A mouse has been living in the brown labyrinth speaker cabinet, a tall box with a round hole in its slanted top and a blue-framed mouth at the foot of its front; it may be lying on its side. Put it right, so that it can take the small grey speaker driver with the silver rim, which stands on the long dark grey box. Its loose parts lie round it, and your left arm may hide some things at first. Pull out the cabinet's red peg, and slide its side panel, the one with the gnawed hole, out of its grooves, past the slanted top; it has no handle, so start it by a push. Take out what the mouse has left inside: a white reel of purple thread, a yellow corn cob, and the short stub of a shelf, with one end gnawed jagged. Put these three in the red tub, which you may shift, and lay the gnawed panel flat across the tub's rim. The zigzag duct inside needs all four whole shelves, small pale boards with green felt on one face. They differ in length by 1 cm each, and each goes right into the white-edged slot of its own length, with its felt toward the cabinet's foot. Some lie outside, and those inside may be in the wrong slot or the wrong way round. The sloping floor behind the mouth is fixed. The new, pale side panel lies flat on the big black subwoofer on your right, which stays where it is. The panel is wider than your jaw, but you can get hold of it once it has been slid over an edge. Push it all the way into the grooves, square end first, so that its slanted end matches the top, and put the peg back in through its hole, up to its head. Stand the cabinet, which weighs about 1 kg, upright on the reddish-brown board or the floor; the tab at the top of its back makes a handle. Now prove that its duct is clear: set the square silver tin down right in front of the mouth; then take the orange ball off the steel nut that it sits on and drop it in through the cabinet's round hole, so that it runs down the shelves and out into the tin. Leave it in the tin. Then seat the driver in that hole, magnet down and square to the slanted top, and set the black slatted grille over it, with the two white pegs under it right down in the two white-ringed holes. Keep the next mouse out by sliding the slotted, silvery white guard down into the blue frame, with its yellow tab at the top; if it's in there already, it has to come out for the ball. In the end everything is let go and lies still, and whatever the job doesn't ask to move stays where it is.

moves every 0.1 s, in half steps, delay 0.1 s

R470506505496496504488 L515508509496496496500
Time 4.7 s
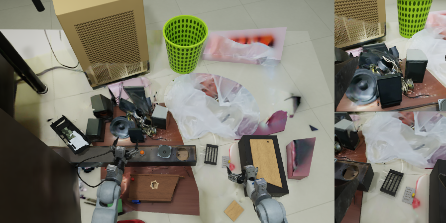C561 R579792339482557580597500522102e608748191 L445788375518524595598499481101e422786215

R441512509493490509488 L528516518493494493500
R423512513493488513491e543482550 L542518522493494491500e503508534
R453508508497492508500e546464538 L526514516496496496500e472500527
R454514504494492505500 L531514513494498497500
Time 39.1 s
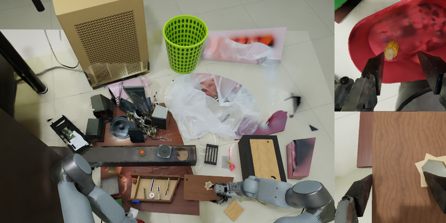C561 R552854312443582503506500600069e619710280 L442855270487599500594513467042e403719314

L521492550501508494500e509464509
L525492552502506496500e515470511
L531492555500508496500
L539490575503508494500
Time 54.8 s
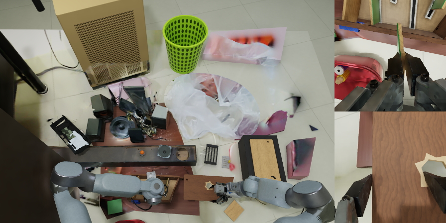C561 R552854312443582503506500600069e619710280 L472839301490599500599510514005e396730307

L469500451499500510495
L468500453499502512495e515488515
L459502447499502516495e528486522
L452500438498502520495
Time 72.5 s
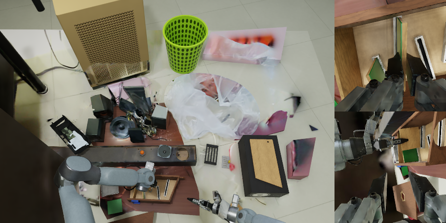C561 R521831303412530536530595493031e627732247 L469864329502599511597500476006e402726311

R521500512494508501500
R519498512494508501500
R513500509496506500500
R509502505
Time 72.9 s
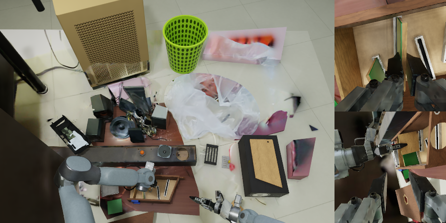C561 R523830305413531538528595487031e627731245 L469864329502599511597500476006e402726311

R506502503
R506502503
R507502505
R507502505
R507502505
R507502505
R507502505
R506502503
R504502502
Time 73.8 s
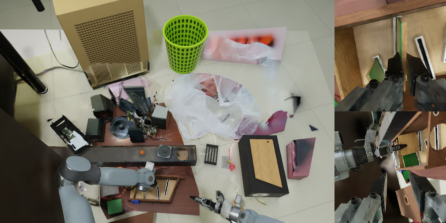C561 R524830305413531539528595487031e628731245 L469864329502599511597500476006e402726311

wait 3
L498502502
L498502504502500498495
L498504502
L496504500
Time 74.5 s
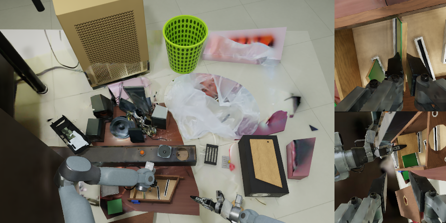C561 R524830305413531539529595487031e628731245 L469864329503599511597500476006e402727311

L496506500
L496508500
L496508500
L500506500
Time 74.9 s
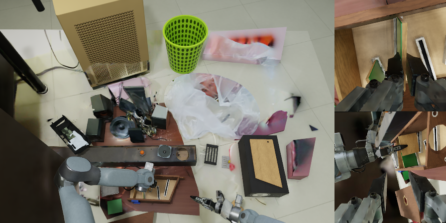C561 R524830305413531539529595487031e628731245 L469865329503599511597500476006e402727311

L500508498
L500508498
L498506496
L499502494
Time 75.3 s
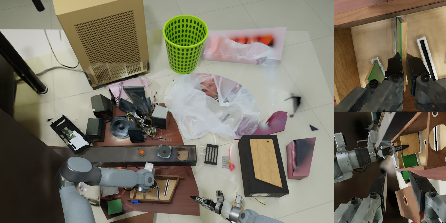C561 R524830305413531539529595487031e628731245 L469867329503599511597500476006e403728311

L500502498492500501495
L500504500486500503495
L501504508484500503495
L503504512486500503495
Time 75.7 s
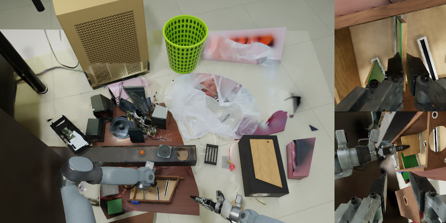C561 R524830305413531539529595487031e628731245 L469868329502600504597499476006e404728312

L503506510490498503495
L503508510
L501506506
L500500504
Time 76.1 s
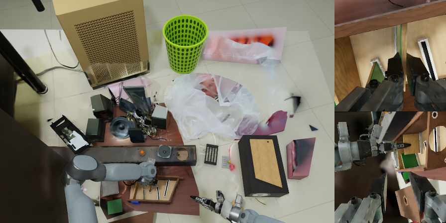C561 R524830305413531539529595487031e628731245 L469869330500600499597500476006e407729313

L502498504
L502498504
L502498504
L502498504
L502498504
L502498504
L500498504
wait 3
L500498502500500500519
L500500502500500500519
L500500500500500500516
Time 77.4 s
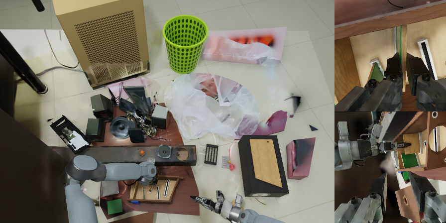C561 R524830305413531539529595487031e628731245 L469869331500600500597500477019e407729313

L500502496500502500505
L500502496
L499502494
L499502492
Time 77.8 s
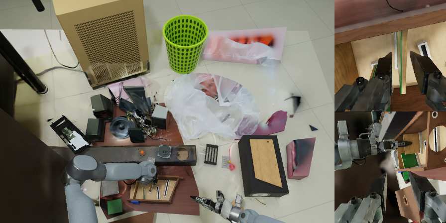C561 R524830305413531539529595487031e628731245 L469869331500600500597500477023e406727313

L495456492
L493410491
L476420482496516500540
L461456467492530503540
L436482456491536507540
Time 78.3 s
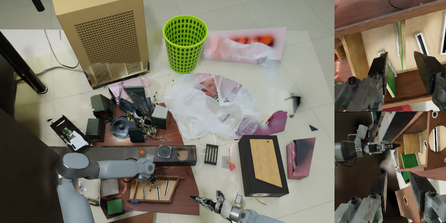C561 R524830305413531539529595487031e628731245 L465856329499600498594500467052e401718313

L432488456491538507540e488448503
L432488454491536507530e497442506
L428488454491538509518
L427490452491538507505
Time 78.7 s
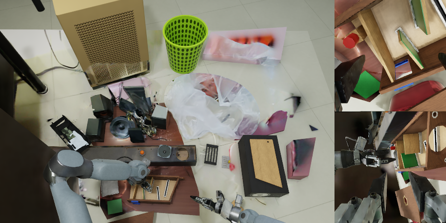C561 R524830305413531539529595487031e628731245 L453853322494600494582501443093e399709313

L427490452489536507500e507446505
L429494452489536507500e523442514
L428496460493538509500
L424506457493534509500
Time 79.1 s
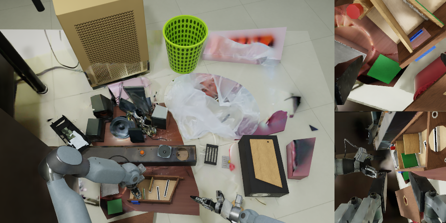C561 R524830305413531539529595487031e628731245 L440851315488599491564501423093e401701314

L427512450493530509500e531472513
L440512459495522509500e546472520
L439514463495524509500
L432520462495526509500
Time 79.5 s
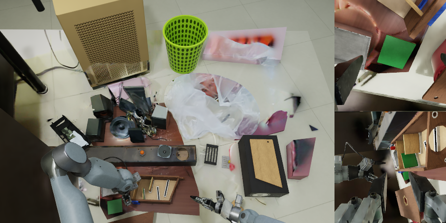C561 R524830305413531539529595487031e628731245 L429854310482598492548501412093e406697317

L438522459495522507500e546498518
L448532460494522505500e556508523
L443540469497526506500
L443542471496522504500
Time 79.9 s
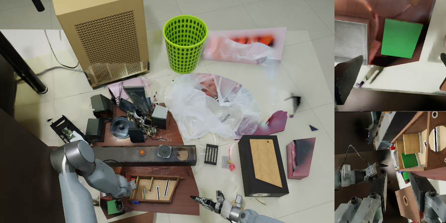C561 R524830305413531539529595487031e628731245 L419860304478597494531501405093e412699319

L460540477498514500500
L473538486498510500500e514532505
L479534488498508500500e512530503
L483528491500506500500
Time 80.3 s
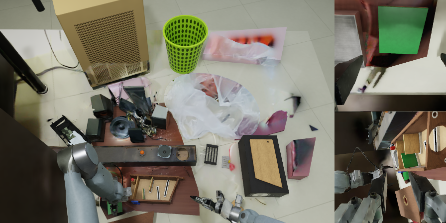C561 R524830305413531539529595487031e628731245 L414867302478597495523500403093e414705320

L483522491500504498500
L485518491
L483516489498502500500
L487516491498504500500
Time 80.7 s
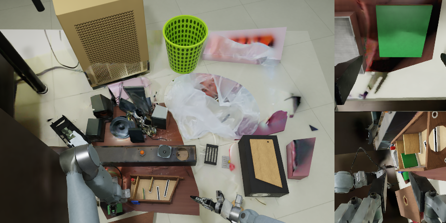C561 R524830305413531539529595487031e628731245 L413871302480598496520500402093e414708320

L485514491
L487514491500504500500
L491510491
L491504491
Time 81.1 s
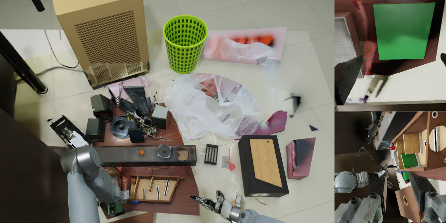C561 R524830305413531539529595487031e628731245 L411873302480598497518500402093e414710319

L493500495
L493500495
L493500495
L493500495
L496500496
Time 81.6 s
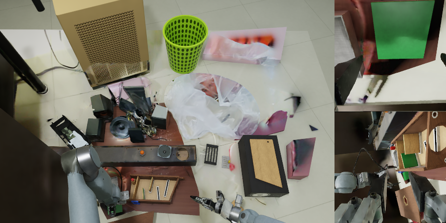C561 R524830305413531539529595487031e628731245 L411874301480598497518500402093e414711319

L498500496
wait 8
L498518498500500496500
L498536498501500492500
L492546499501500492500
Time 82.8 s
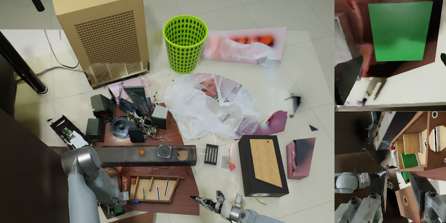C561 R524830305413531539529595487031e628731245 L411877301483598497517500402093e413713319

L490546501501500492500
L492528503502500496467
L492510503502500500467
L498502504502500500475
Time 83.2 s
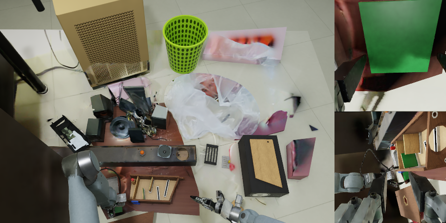C561 R524830305413531539529595487031e628731245 L410883300486599497517500401075e412718318

L500500504500500500486
L500500504500500500486
L498500504500500500486
L500500504
L500500504
L500500504
L500500504
L502470504500500504490
L506440503501502508490
L512424501499502508490
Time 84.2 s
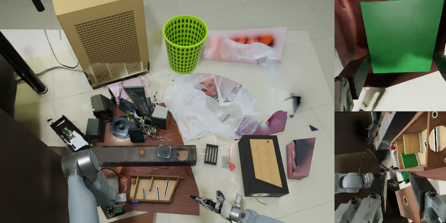C561 R524830305413531539529595487031e628731245 L410877301484599498516501401075e412714318

L516424497499504506490
L514424497499506508490
L514424495499506508490
L526428502498508504490
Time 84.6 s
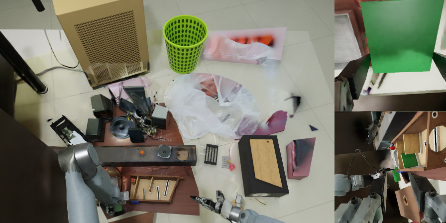C561 R524830305413531539529595487031e628731245 L413863301478598498513500401075e415701320

L537432507498510502490
L541438508498510502490
R485502507 L557456513498512496490
R469504515 L568472520497514488490
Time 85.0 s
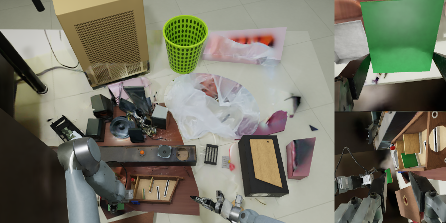C561 R524831305414532539529595487031e627732246 L420851302477597498506499400075e420690320

R458502520 L575480525499516486490
R458498522 L573484526499516486490
R458498520 L576488523499516486490e500488498
R456498520 L575488527499516486490e492494497
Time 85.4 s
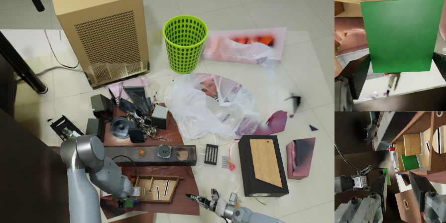C561 R516832309414532539529595487031e625735248 L434848307486599498494497400075e424686321

R456498520 L575490529499514486490
R458498522 L575490531499514486490
R458500522 L575490531499514488490
R458500522 L575488531499514488490e494502499
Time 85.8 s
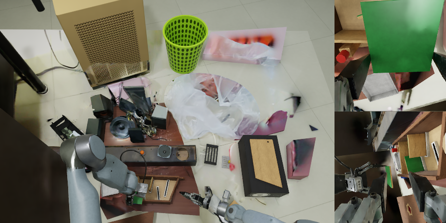C561 R508833312414532539529595487031e623740251 L448846311495600497484496401075e424685320

R460502522e484528505 L577488531501516486490e484506497
R460500522e482530504 L575490529499514484490
R475500510 L548494516499508490490
R490500501 L546494522501508492490
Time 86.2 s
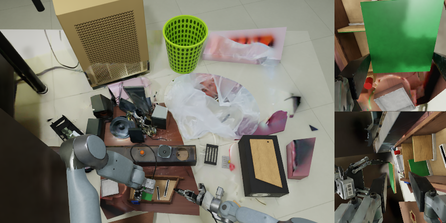C561 R501833316413531539529595487031e620744253 L461845316503600496474497403075e424686320

L560492521499512490490e490514501
L571490526499514488490e486518501
L548494520499506492490
L540494517499506492490
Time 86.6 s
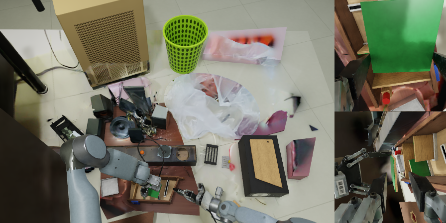C561 R502834316414532539529595487031e620744253 L471843320509599495467498406075e424687321

L537494513499508492490
L537494515499506494490e488516499
L531496511500506496490e480520500
L527496510499502494490
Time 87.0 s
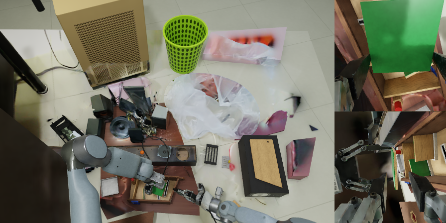C561 R501834316413532539529595487031e620745253 L478843322512599494462499408075e423689321

L521496508500502496490
L517498509500502496490
L519498506e488514499
L519498506500504496490e486516499
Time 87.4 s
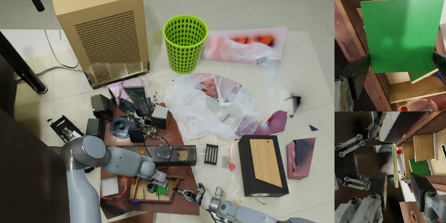C561 R501834316413531539529595487031e620745253 L481842323514599493460499408075e422691321

L519496506
L510496505
L506498501
hold
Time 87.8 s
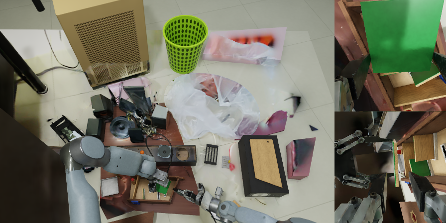C561 R501834316413531539529595487031e620745253 L482842324516598493459500409075e421692321

hold
hold
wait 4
R481506510
R461512517500498500500
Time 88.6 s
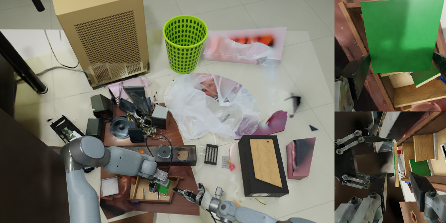C561 R500834316413532539529595487031e619746254 L483842324516598493459500409075e421692321

R450514525
R454516528500498500500
R476508520500498500469 Le486510497
R495502510502500498469 Le486510497
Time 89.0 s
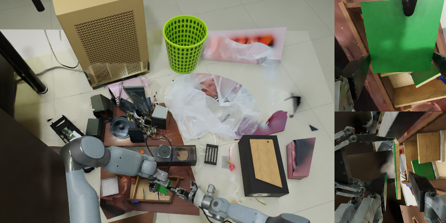C561 R491837319412531537528595487021e615751257 L483842324516599493459500409075e421692321

R505500508502502498479
R502498504500500500495
R502500504500500500495
R502500504500500500495
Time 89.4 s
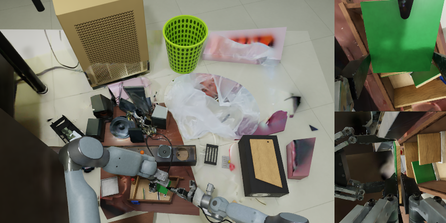C561 R491837319413532537529595488006e614751258 L483842324516598493459500409075e419693321

R502500504
R504500504
R504500504
R502500504
R502500504 L498500500500500500526
R502500504 L498500500500500500526
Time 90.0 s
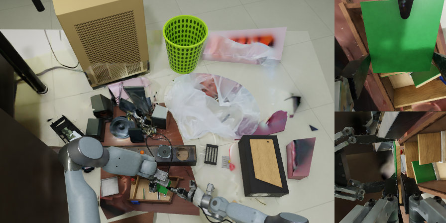C561 R491837319412531537529595488006e614751258 L483842324516598493459500409078e419693321

R502500504 L500500500500500500521
R502498504 L500500500500502500506
R502498504
hold
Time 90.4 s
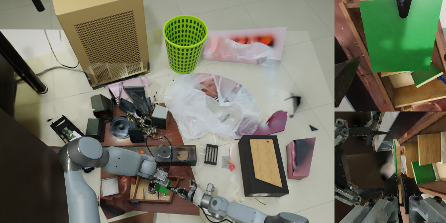C561 R491837320413531537529595488006e614751258 L483842324516598493459500409099e419693321

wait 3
R500500500531490487495 L504494500498498496500
R500500500562478472495 L510488497495498490500
R500500498574474469495e500502496 L510482497495498486500
R498498498574474469495e499504494 L512482499495498486500
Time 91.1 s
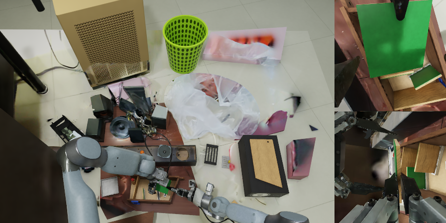C561 R492837320413532537543586527006e614750259 L484840323521597490459500409099e416693320

R500502500574474469495 L512482497495498488500
R500500500574474469495 L512482497495498488500
R500502500573474467495 L508488499497498492480
R498500500573474467495 L504494500500498496480
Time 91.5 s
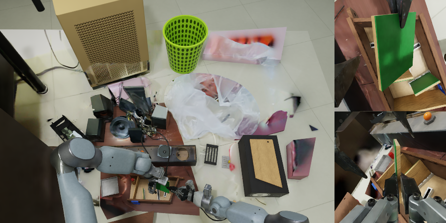C561 R493837320413532538549547573006e614750259 L485837323528595487460500408095e413693319

R496498498574472469495e500504496 L504498498500500498460
R494496499574472469495e499508490 L504498498500500498471
R498500502541488484495 L502498500500500500460
R500498500510498497495 L502498500500498500460
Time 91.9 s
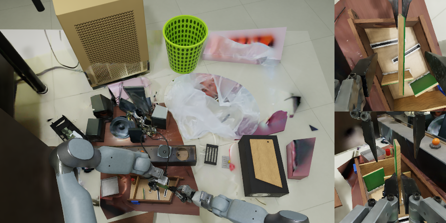C561 R492837321413532538540499592006e614750260 L486837323529595487460500408050e412693318

R500500496 L502498500500498500460
L504498500500500498466
L504498500500500498480
L502498500500500500493
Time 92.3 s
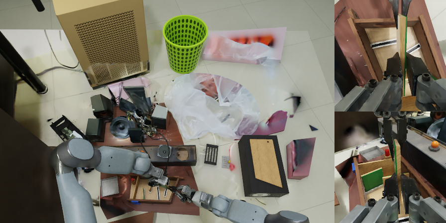C561 R492837321413532538540499592006e614750260 L486837323529595488460500408006e412693318

L502498498500500500495
L502498498500500500495
L502500498500498500495
hold
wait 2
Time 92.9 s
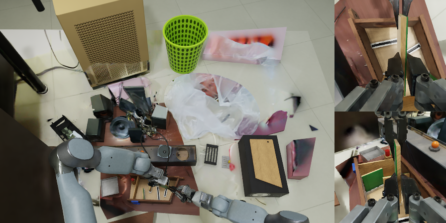C561 R492837320413532538540499592006e614750259 L486837323528595488460500408006e412692318

hold
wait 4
R498500500500500500525
R498500500500500500525
R498500500500500500521
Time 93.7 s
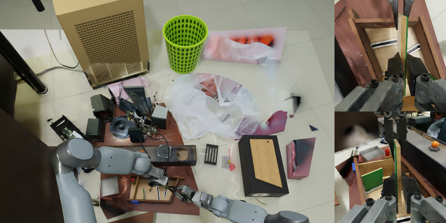C561 R492837321413532538540499592023e614750259 L486837323529595488461500408006e412693318

R498500500500500500507
hold
hold
hold
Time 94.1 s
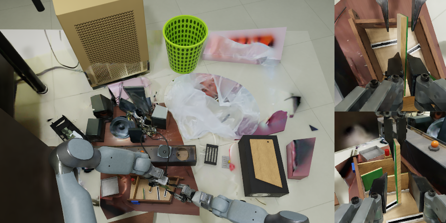C561 R492837321413532538540499592030e615749258 L486837323529595488461500408006e412693318

hold
R527490488
R552482477
R570480470
R542486476
R542498478490508499540 L496502500502516502495
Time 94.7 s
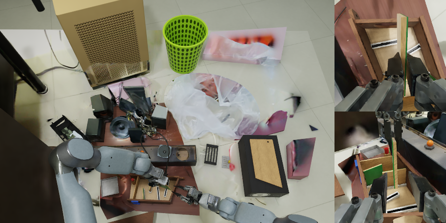C561 R502834317414532539540499591030e620744254 L486837323529595488461500408006e413692319

R552504477484518499540e524478454 L494502501504532504495
R562518474478526496540e523478448 L492502505507536505495
R552524479474528496535 L491504507509534505495
R547522482476528498524 L488504505507534505495
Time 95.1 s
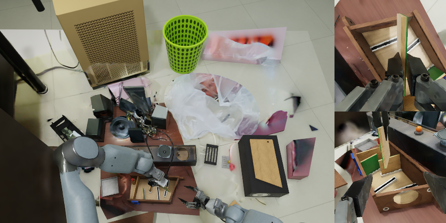C561 R513837313421540547555511583081e624739247 L485838322523596486440503420006e417690320

R549524484476530496513 L488504503507536505495
R548526480474530496500 L489504507507536505495e518498504
R546524478474528498500 L488504503507536505495e512502503
R548526478474528496500 L494502505507534505495
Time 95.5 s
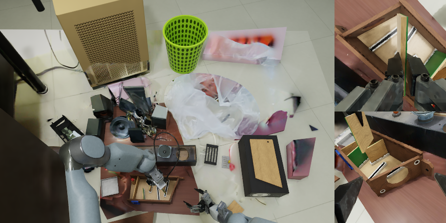C561 R523842311433551554571523566093e626735242 L482838323516598485421503439006e423689321

R550526479474530496500 L496502502507536505495
R546524480476530496500 L492502505507536505495
R546526480476528496500 L488504503507536505495e504506502
R546524480474528496500 L490504505507536505495e496512502
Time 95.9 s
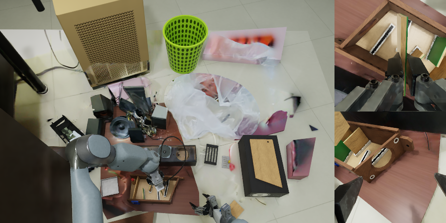C561 R534848307447563557584531545093e628732239 L480839323508599486407502462006e427688322

R549524484476530496500e506488479 L498504500504534504495
R549522484476530496500e504492480 L498502500506534503495
R549524482476530496500 L492502503507536505495e506506501
R541518488480524498500 L494532499504520504495e492538505
